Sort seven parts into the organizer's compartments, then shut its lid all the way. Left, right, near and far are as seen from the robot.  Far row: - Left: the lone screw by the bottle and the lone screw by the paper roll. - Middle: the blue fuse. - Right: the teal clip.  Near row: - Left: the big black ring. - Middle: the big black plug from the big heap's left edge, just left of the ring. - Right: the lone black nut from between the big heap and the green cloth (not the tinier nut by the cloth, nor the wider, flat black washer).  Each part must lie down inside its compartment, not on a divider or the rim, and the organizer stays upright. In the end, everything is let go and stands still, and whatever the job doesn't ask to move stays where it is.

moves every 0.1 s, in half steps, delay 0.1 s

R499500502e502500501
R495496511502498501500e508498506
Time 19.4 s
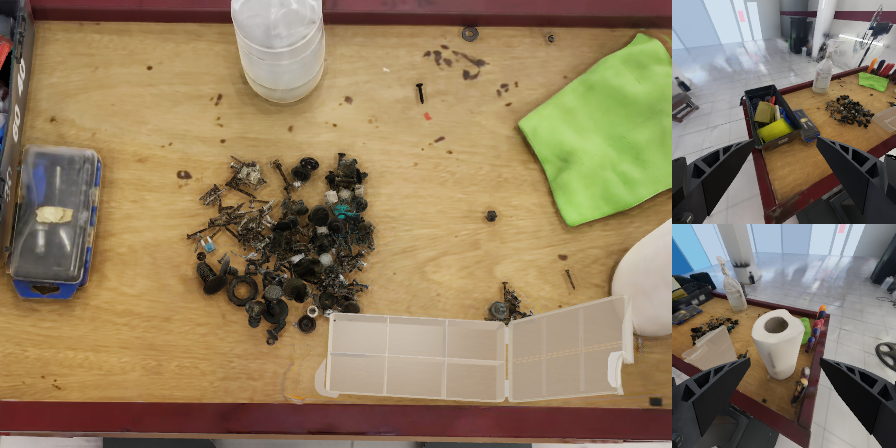C574 R595675273466558574592503539089e590642153 L392672275531558575592502461090e406675168

R492492523503498503500e518498514
R487492534503496503500e527496523
R481490544503494503500e536496531
R475486552504494506500e541494540
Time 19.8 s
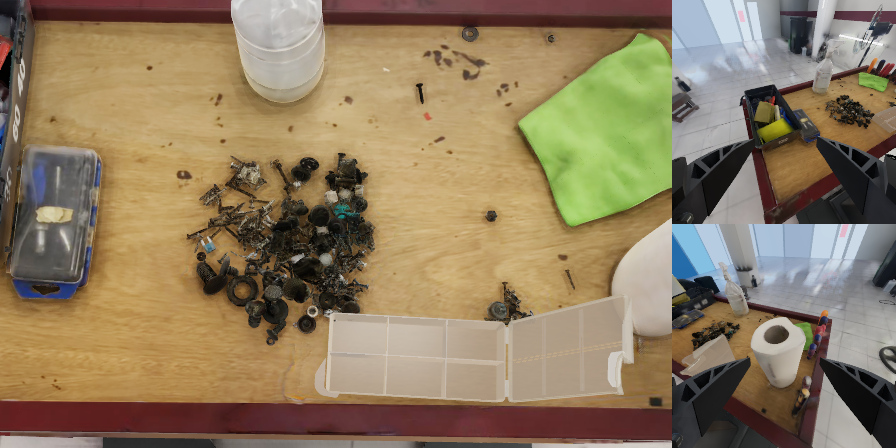C574 R592673280463555575591504542089e595641157 L392672275531558575592502461090e406675168

R469486561503492508500e546492549
R460486567503492508500e550490559
R453486573502490510500e552488566
R443486575500490511500e551486577
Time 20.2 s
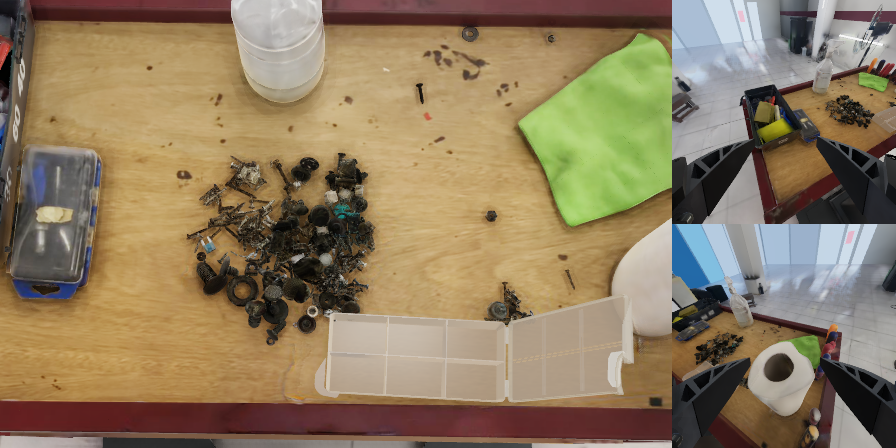C574 R586670292457551574589509546089e603640166 L392672275531558575592502461090e406675168

R437488579500490511500e549484587
R426492579498488510500e546482594
R418496578494490508500e539480605
R406500575492490508500e532478610
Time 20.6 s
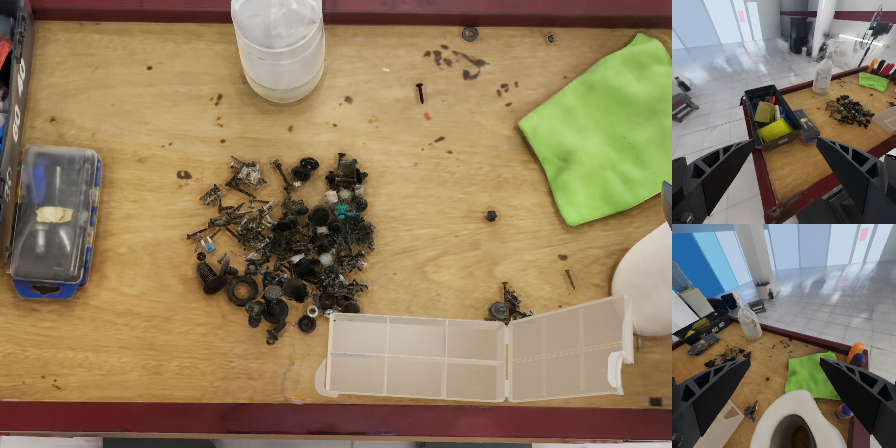C574 R572667308448548571584516551089e613636184 L392672275531558575592502461090e406675168

R397506571490488509500e525476618
R390512566487488505500e513474624
R386522557484490502500e501474627
R377526546482490501500e489474629
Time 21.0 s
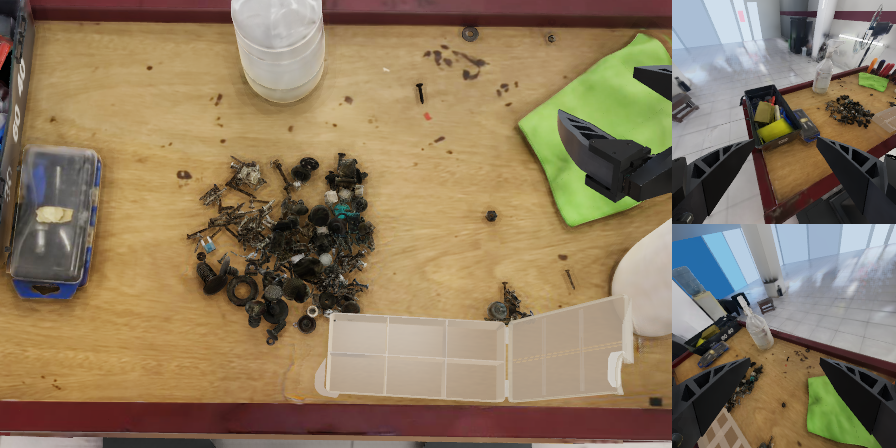C574 R551669322441550563580525554089e617631209 L392672275531558575592502461090e406675168

R373534536479488497500e476472629
R371540526479488493500e463470628
R370546513479490489500e452472623
R371552500480490487500e440472616
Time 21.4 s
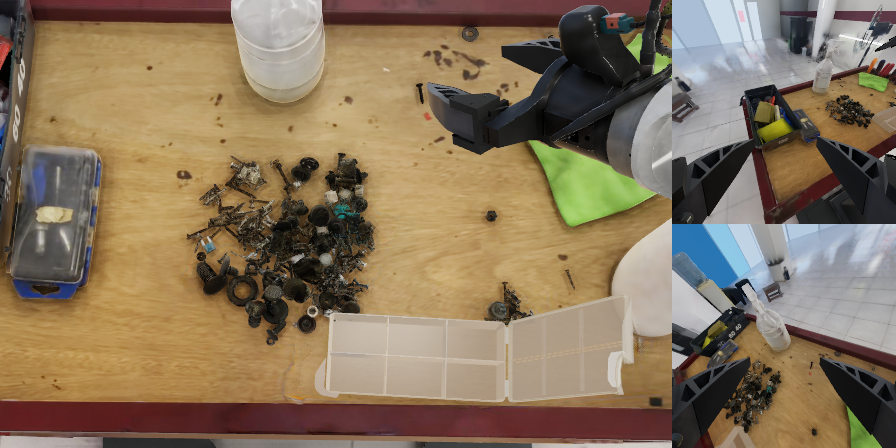C574 R526676329439560551577532555089e612626234 L392672275531558575592502461090e406675168

R377556487479490484500e430472609
R383558477480490480500e421474601
R390558467481488479500e414476591
R398560458482488477500e407480582
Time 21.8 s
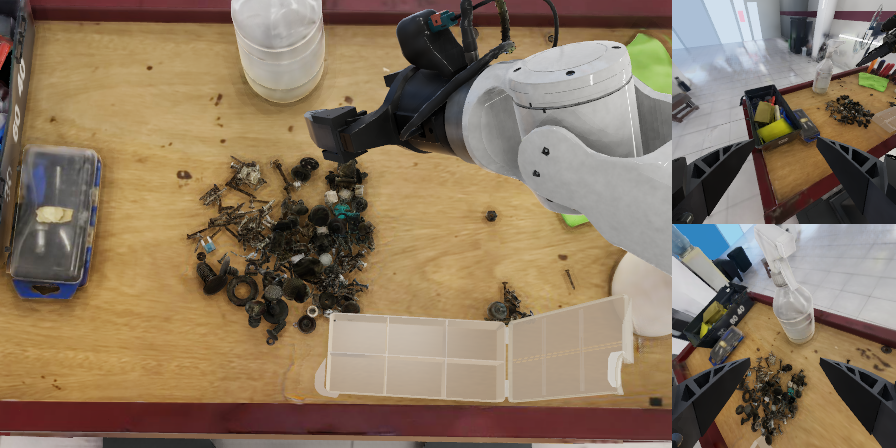C574 R501688326444574537578531554089e597620256 L392672275531558575592502461090e406675168

R410560452483490473500e403482571
R417558444486490472500e401484561
R427554442488490473500e401486551
R439552440490490474500e404486539
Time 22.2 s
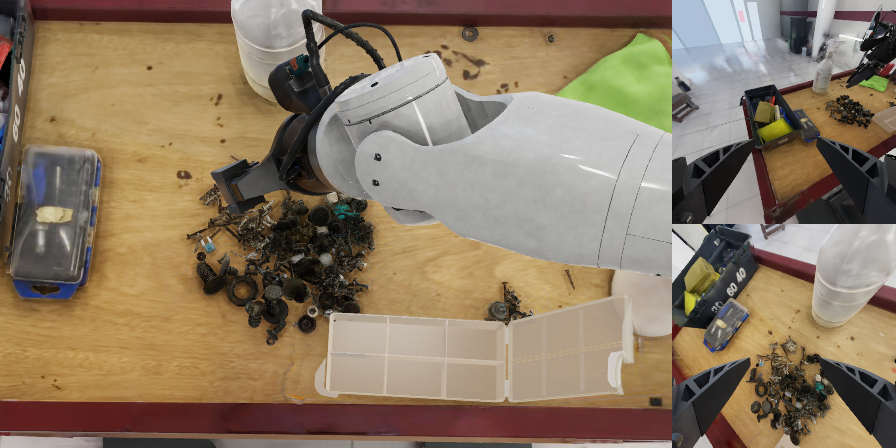C574 R481701314460589522580522556089e576616271 L392672275531558575592502461090e406675168

R450546441492490473500e408488530
R460542443494490473500e413492523
R466536448497490477500e421494516
R475532452496492479500e430496511
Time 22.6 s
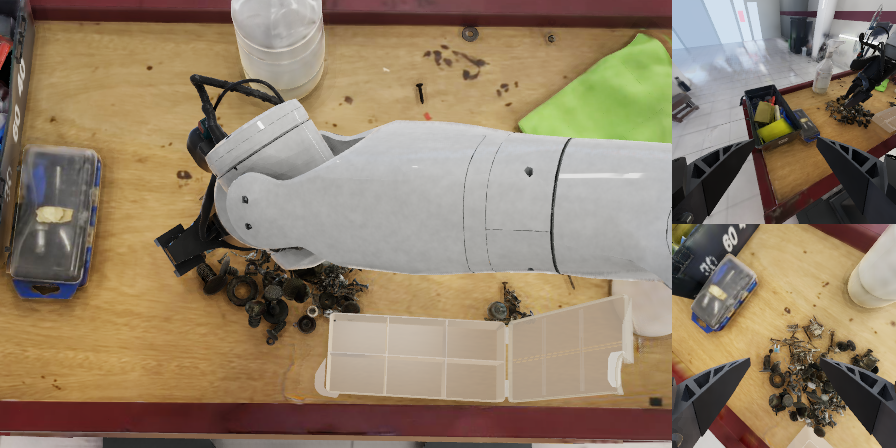C574 R473709304474595516579512560089e560615276 L392672275531558575592502461090e406675168

R479526458497494481500e438496506
R485520465498494484500e448498503
R488516473499494487500e458498501
R493512482500496491500e470498500
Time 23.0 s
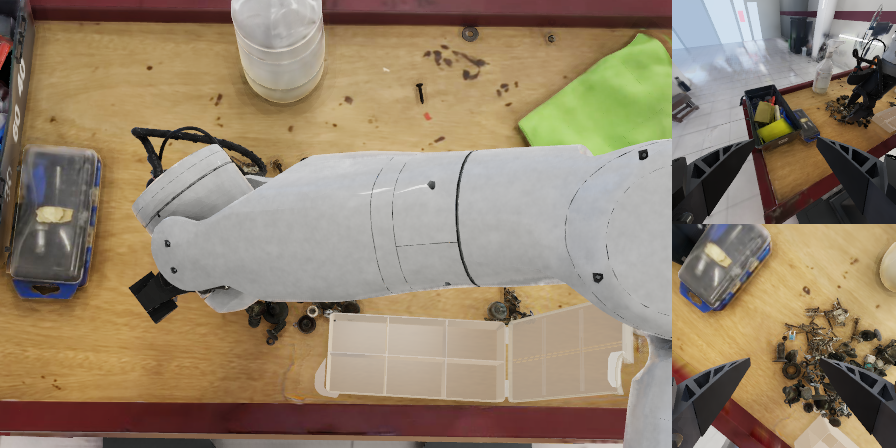C574 R469715294487598513577502564089e548614277 L392672275531558575592502461090e406675168

R496506489e483498499
R501502498e494500499
hold
hold
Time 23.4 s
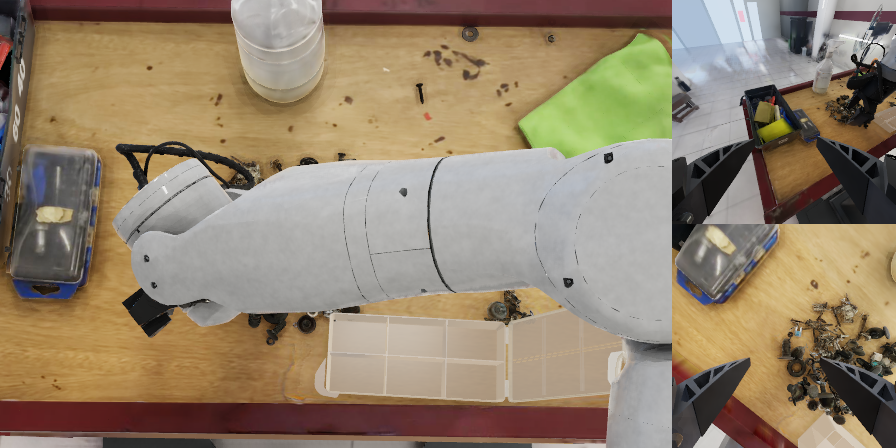C574 R469715293488598513577501564089e544614277 L392672275531558575592502461090e406675168

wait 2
R498504505501502498460
R494510508501502498460
R492512509500504500460
R492514509500504500466
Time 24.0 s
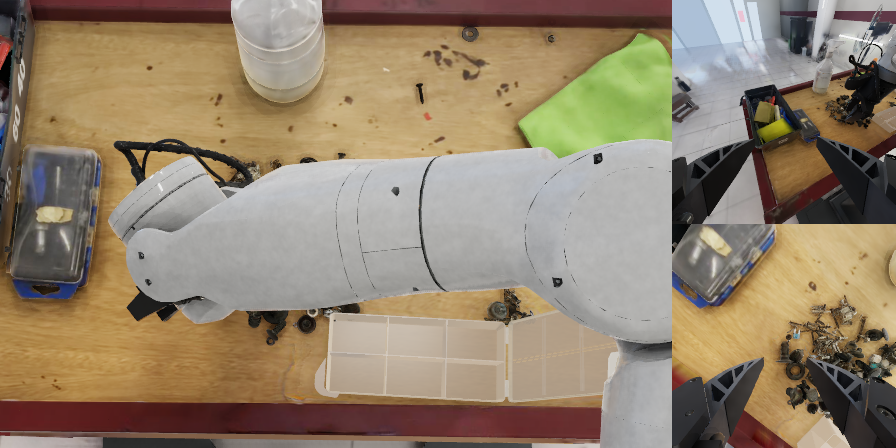C574 R468716294489598513577500563049e543614278 L392672275531558575592502461090e406675168

R491512511500504500479
R492512509500504500492
R493516510e497524503
R494520508e498528505
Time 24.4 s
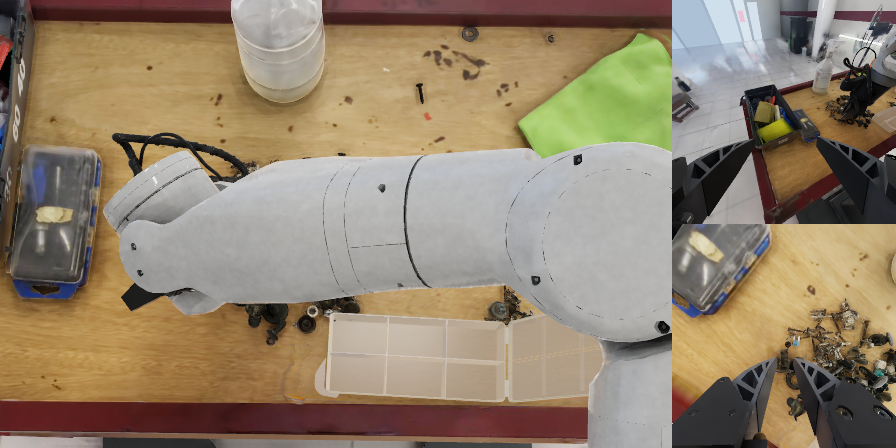C574 R467719297490598515579499561021e541617278 L392672275531558575592502461090e406675168

R494524504
R496526500499502502500
R497530497
R499528497
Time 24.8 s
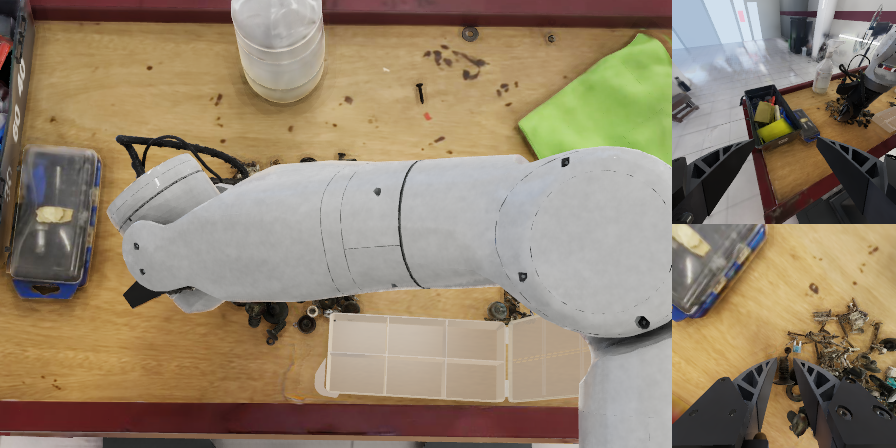C574 R466724298489598514580500561021e541621279 L392672275531558575592502461090e406675168

R498520499
R498512499
R498506499500500500478
R498502499500500500478
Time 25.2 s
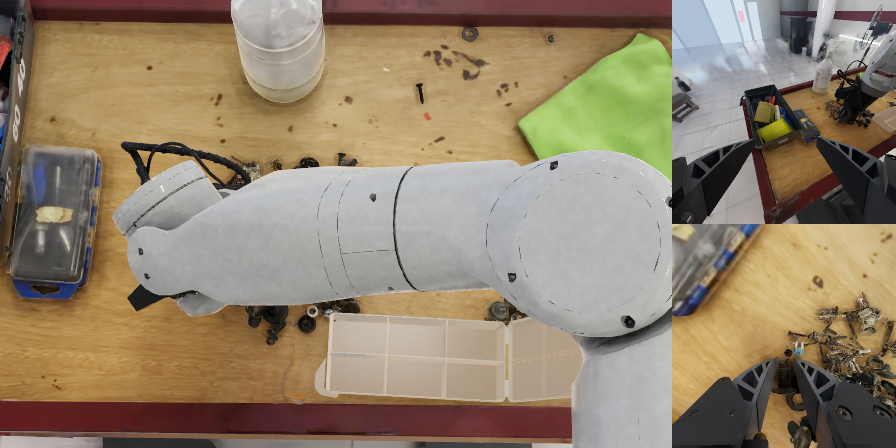C574 R466727298489598514580500560013e540624279 L392672275531558575592502461090e406675168

R498502499500500500487
R498502499498500499487
R498502499498500499487
R501490498
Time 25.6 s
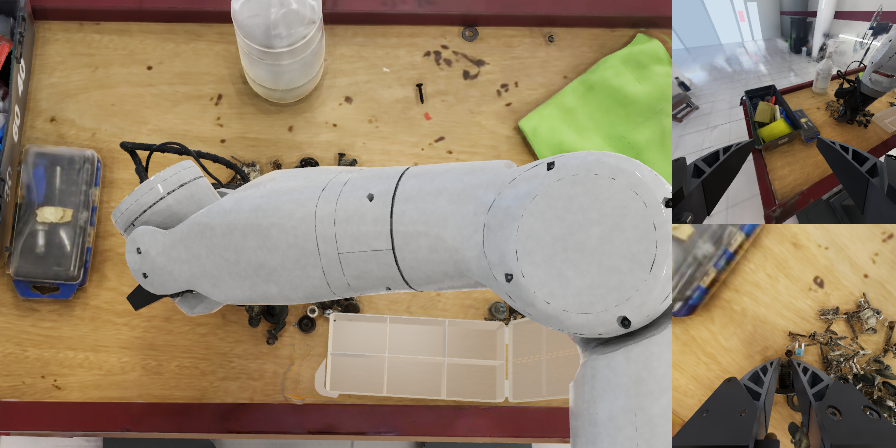C574 R466727298489598514580500560013e540624279 L392672275531558575592502461090e406675168

R501478498
R500468500
R499466502
R500468500
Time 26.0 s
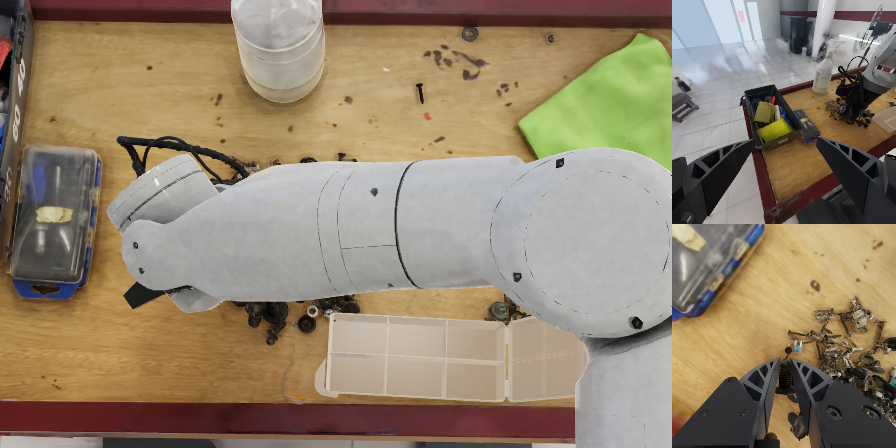C574 R466723297490599514580500560013e541621278 L392672275531558575592502461090e406675168

R504470495
R509474489
R511474485e524494500
R511474485e524496500
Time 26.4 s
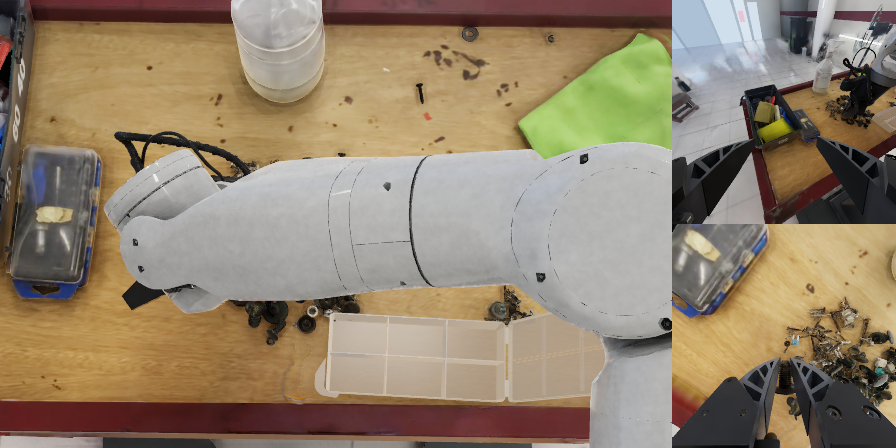C574 R468717296490599514580499560013e543618278 L392672275531558575592502461090e406675168

R509476484
R507480488
R504488495
R501494498
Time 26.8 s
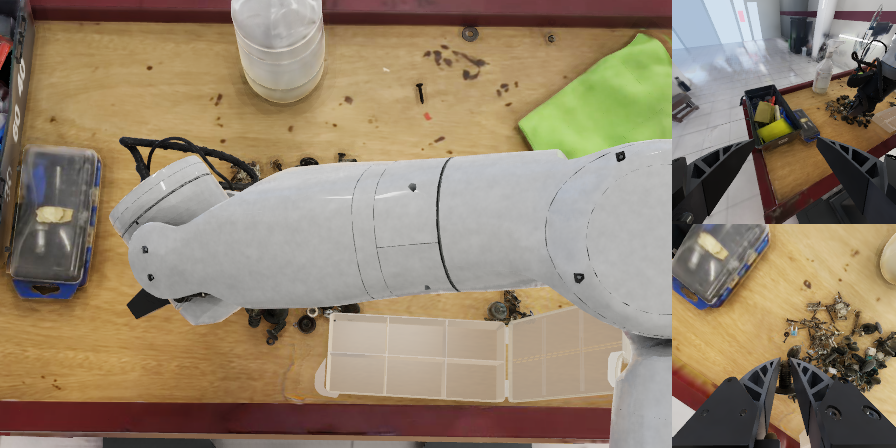C574 R470714293490599513580500560013e546617278 L392672275531558575592502461090e406675168

hold
hold
R501498503502498501490e503496499
R507500510506494501490e505488498
R517502516511490500490e511478496
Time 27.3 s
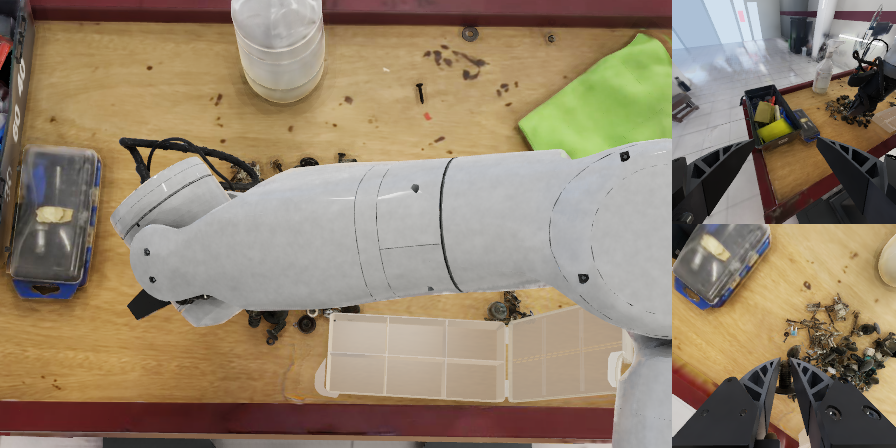C574 R470714294489598515578499562013e547615278 L392672275531558575592502461090e406675168

R528504521514484502490e517468492
R537504521517476501490e520460489
R547504516518472499490e522454485
R556504507514468497490e526448481
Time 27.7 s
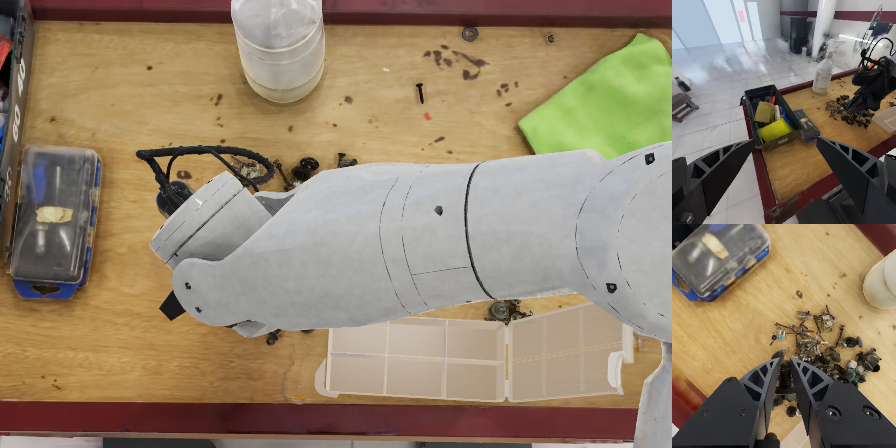C574 R475714298484596524569493572013e550609276 L392672275531558575592502461090e406675168

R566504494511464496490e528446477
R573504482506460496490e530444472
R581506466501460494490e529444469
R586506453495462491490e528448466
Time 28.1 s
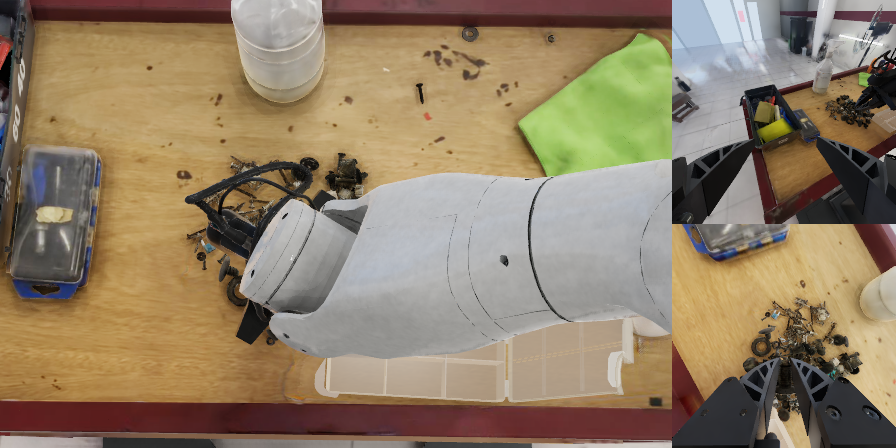C574 R487715296478594525546487588013e556598271 L392672275531558575592502461090e406675168

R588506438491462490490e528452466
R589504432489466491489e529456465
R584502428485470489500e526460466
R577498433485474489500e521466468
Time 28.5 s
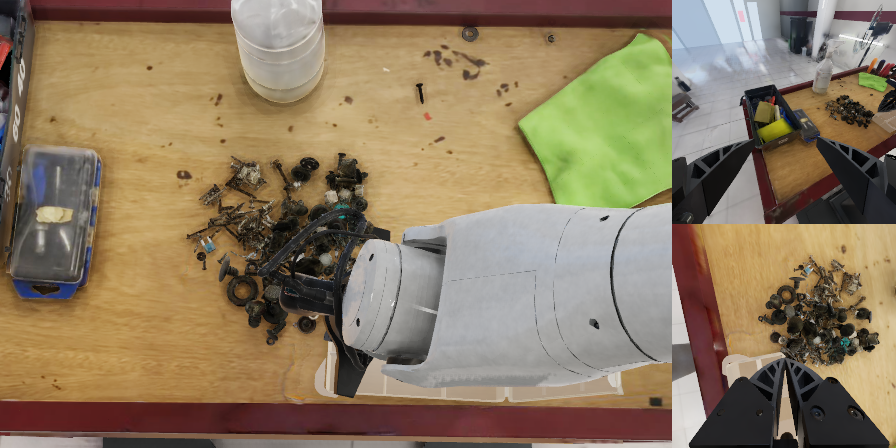C574 R507716281479597511515492599000e561588264 L392672275531558575592502461090e406675168

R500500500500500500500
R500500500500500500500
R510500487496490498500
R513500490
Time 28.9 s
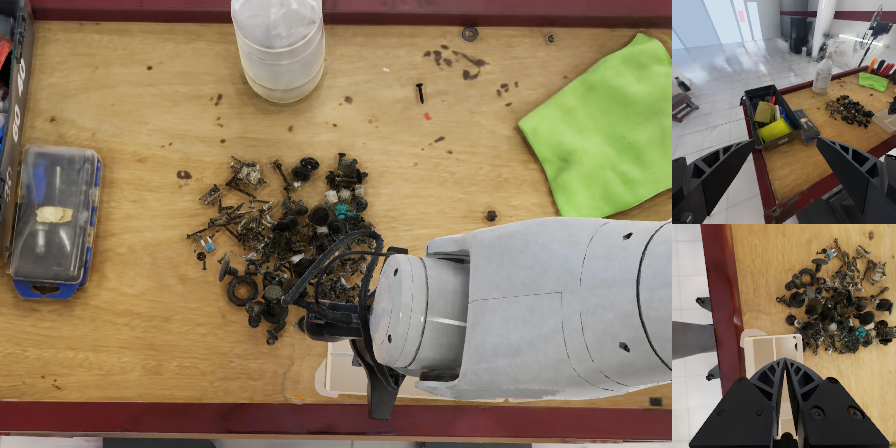C574 R509716278480598508511495599000e562586262 L392672275531558575592502461090e406675168

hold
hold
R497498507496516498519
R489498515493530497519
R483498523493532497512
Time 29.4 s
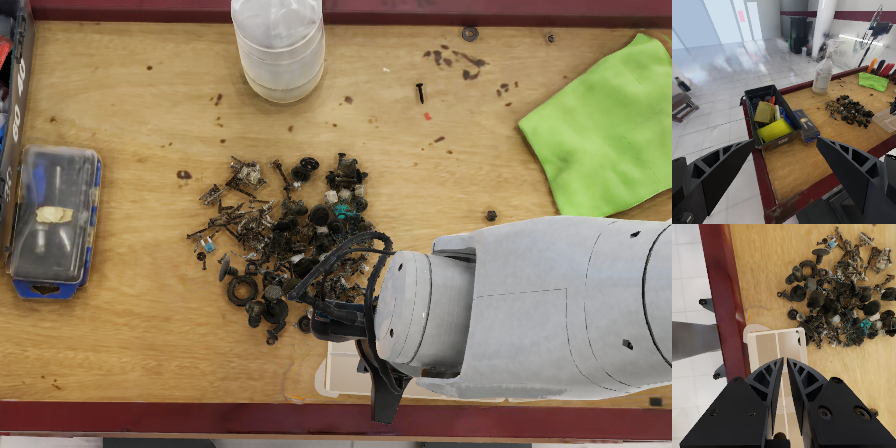C574 R510716278482598506518498598011e562586262 L392672275531558575592502461090e406675168

R482498521491532496500
R482498521491532496500
R482498521493530497500
R489500515496516498500
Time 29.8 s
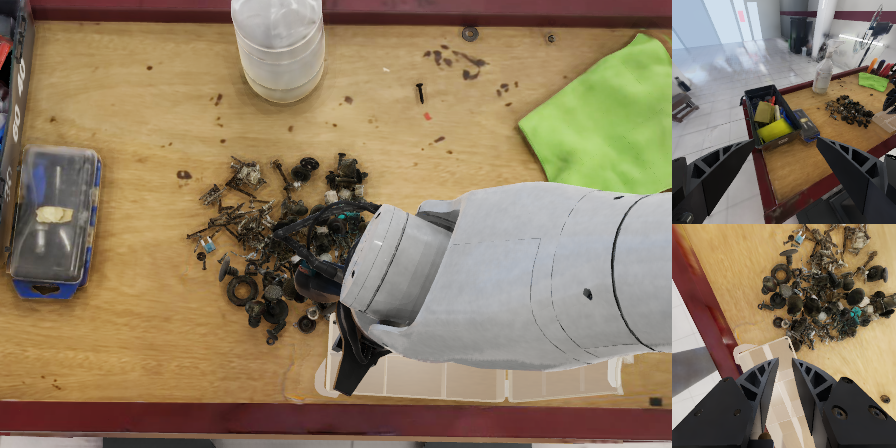C574 R507715281485599503542504591018e560588264 L392672275531558575592502461090e406675168

R492500514496516498500
R490500513493522497500
R489498515495520498500
R490500513496518498500
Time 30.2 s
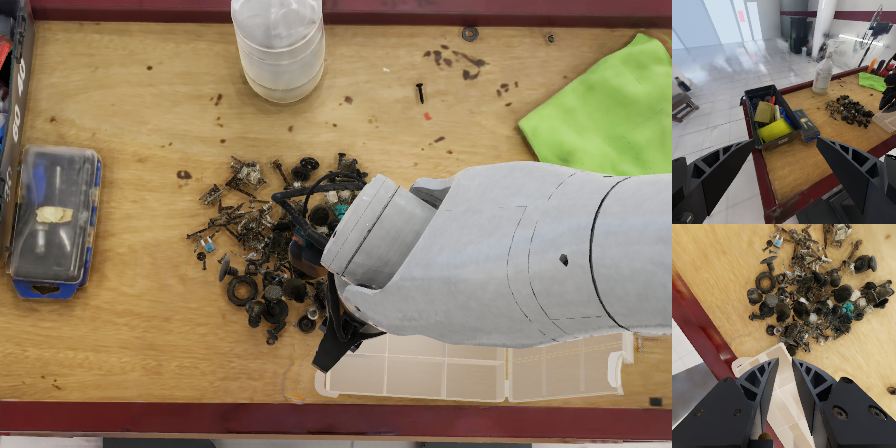C574 R505715284487599500557507582018e557589266 L392672275531558575592502461090e406675168

R491500511495518498500
R491500511495516498500
R491500511496514498500
R492500508496512498500
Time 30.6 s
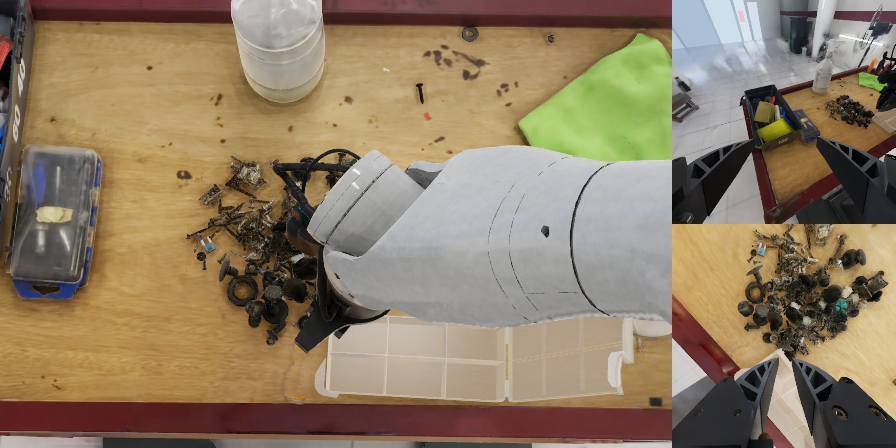C574 R503715286488599498566509575018e556590266 L392672275531558575592502461090e406675168

R494500508496512498500
R494500508498512499500
R494500508498510499500
R495500507498508499500
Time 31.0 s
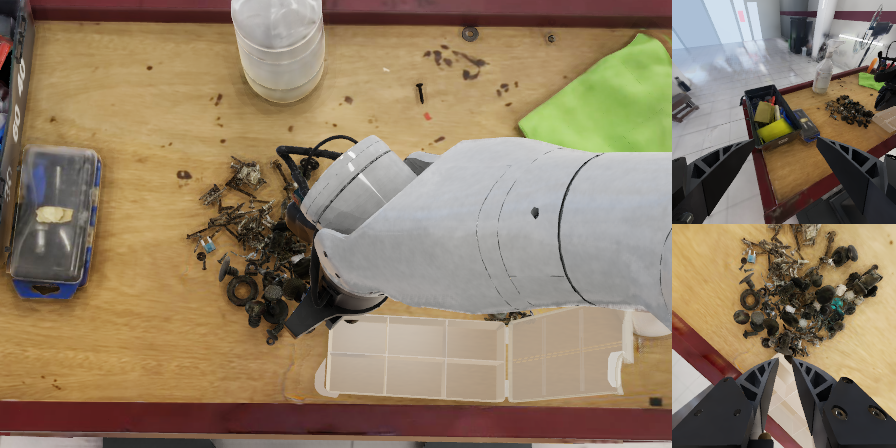C574 R502715287489599497572511568018e554590267 L392672275531558575592502461090e406675168

R495500507497510497500
R496500505499506497500
R496500505498504499500
R496500505498508499500
